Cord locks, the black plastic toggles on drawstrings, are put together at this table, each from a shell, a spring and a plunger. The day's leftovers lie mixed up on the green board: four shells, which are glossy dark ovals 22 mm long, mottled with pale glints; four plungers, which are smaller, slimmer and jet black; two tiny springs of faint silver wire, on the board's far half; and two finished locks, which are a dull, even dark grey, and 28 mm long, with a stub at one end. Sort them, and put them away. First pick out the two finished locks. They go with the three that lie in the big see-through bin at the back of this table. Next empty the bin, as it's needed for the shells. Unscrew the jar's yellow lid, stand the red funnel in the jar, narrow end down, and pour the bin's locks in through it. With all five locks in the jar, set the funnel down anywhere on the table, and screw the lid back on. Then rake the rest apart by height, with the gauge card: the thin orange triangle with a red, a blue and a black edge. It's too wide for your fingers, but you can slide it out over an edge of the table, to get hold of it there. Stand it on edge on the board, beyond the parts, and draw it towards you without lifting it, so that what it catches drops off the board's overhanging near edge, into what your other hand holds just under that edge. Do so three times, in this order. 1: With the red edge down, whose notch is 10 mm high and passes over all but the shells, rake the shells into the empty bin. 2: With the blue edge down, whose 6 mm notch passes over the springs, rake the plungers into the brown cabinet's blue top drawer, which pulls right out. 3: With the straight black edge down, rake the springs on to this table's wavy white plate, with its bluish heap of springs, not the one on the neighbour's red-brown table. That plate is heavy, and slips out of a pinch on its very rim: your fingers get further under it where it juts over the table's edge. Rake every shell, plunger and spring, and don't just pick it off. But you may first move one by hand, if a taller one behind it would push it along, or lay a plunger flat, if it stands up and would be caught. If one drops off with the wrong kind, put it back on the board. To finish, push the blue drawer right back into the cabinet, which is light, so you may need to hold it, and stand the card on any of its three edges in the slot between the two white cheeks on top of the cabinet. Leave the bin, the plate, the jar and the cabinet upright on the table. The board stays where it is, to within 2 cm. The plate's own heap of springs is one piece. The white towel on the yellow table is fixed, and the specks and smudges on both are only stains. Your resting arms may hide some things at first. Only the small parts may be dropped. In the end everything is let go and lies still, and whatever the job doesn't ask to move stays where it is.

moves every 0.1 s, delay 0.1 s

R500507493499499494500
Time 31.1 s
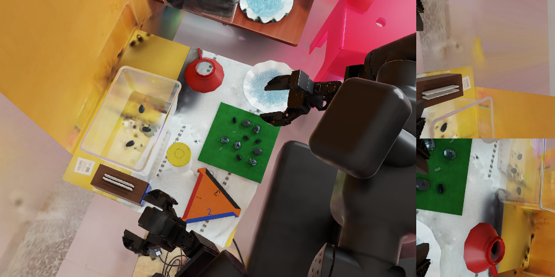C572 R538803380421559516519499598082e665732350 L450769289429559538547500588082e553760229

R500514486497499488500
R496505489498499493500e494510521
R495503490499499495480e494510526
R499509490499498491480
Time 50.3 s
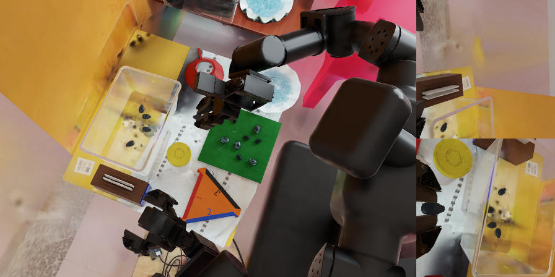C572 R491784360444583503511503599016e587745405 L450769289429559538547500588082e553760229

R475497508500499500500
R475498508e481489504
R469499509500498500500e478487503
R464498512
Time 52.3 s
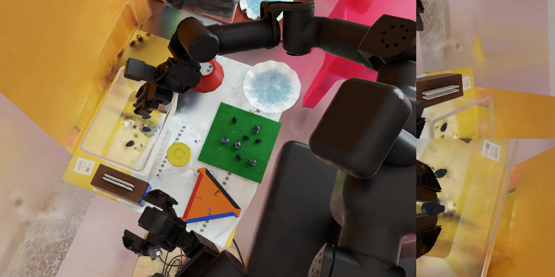C572 R446794373442581499505505600016e557732399 L450769289429559538547500588082e553760229

R499508499
R499508500
R499508500
R499506499
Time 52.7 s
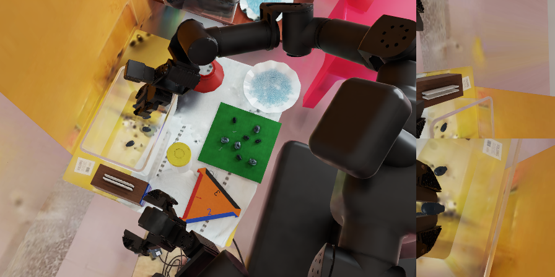C572 R446797373442581499505505600016e557733398 L450769289429559538547500588082e553760229

R500503499500499500514
R500501499500499500510
R500500500500500500507
hold
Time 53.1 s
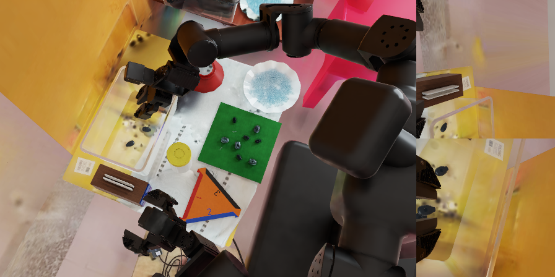C572 R446799373442581498504505600024e557733398 L450769289429559538547500588082e553760229

hold
hold
hold
hold
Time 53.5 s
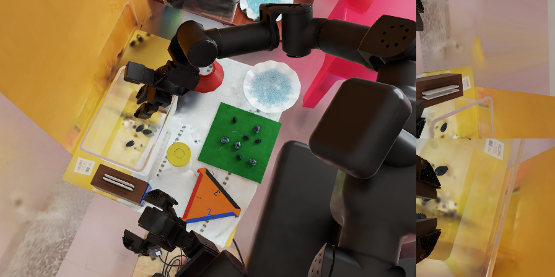C572 R446799373442581499504505600025e557733398 L450769289429559538547500588082e554760227

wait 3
R503486499 L505508507502505501500
R507471497500499500500 L510517513504510503500
R506463496500498500500 L515526513503511502500
R503475498 L513521508501507500500
R505483494502493500500 L513521511502509501500
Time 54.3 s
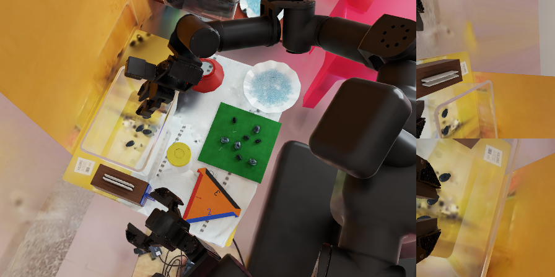C572 R448789372443582498503505600025e557731400 L453774294432554549557497582082e559756216

R512487489504487497500 L515524517504513504500
R509487489504489498500 L516527513502511502500
R508493489504489498500 L517528514503511501500
R511500488505486496500 L516526518505513503500
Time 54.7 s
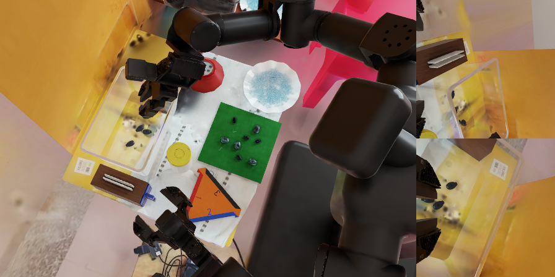C572 R452784368446584493489501599025e555727402 L458781301438548562569496572082e563753209

R508500491504489497500 L515526513503511502500
R508499491504489498500 L515525514503511502500
R511501489505486497500 L516526518504514504500
R508500490505489497500 L515525514503511502500
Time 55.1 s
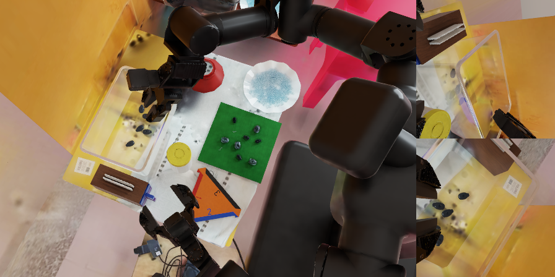C572 R456784363451586489471496596025e553723403 L464790308448540576581496558082e564751207

R508500491505489497500e492480505 L513524514503511502500
R510501488504486497500e492476506 L515523519505513504500
R508500493505489498500 L513522515504511503500
R509500492505489497500 L513523516504511503500
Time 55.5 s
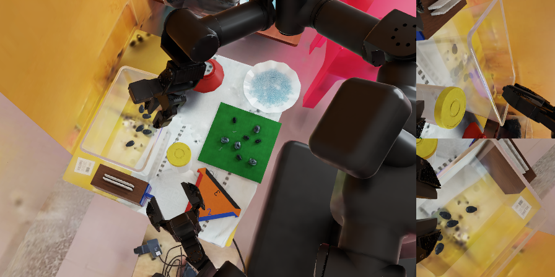C572 R460784359457589486455493589025e550716404 L470799315461533586591497542082e562753210

R511501488505486496500 L513524518505513504500
R508500489504488497500 L513522516503511502500
R509500490504488497500e492479500 L512521516503511503500
R511501489505486497500e491476500 L514522519505513504500
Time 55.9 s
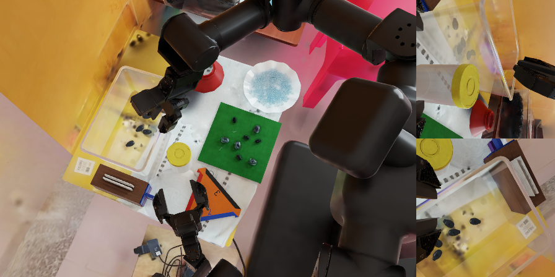C572 R463784354464592484440491580025e547711403 L476808322475526593597500526082e558756217

R508500493505489498500 L512522516504510502500
R510501491506488497500 L503510508502504501500
R512501486506484496500 L499502502
R514501484506481496500
